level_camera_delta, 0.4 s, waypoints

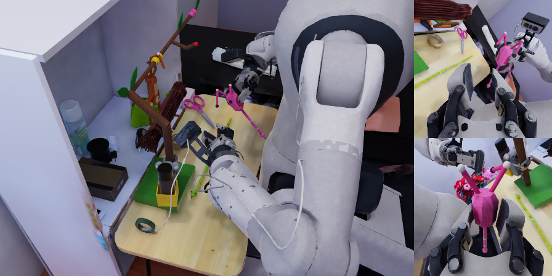R 83 701 903, -44 21 -88, -70 54 47, 38. L 20 696 766, -15 16 98, 62 -75 22, 29. Camera 957, 0 69 73, 100 0 0

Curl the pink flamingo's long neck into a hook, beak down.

R487463470487499533462 L490489463522487477501
